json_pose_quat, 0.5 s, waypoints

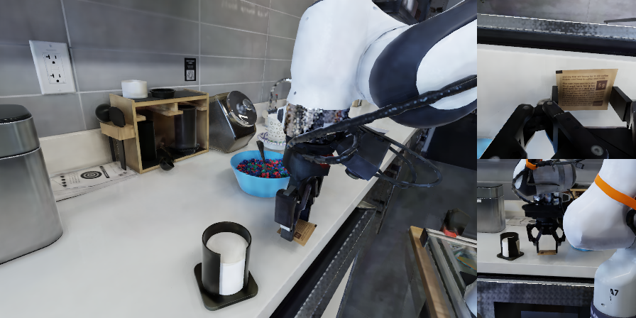R 381 112 39, 0 -1 -100, 20 98 -1, 63. Camera 337 483 311, 37 -84 -39, -90 -42 6
{"arm": {"position": [0.381, 0.112, 0.039], "rotation": [0.000, 0.100, 0.995, -0.004], "gripper": 0.063}}

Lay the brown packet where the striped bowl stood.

{"arm": {"position": [0.554, 0.145, 0.058], "rotation": [-0.002, 0.101, 0.995, 0.000], "gripper": 0.062}}
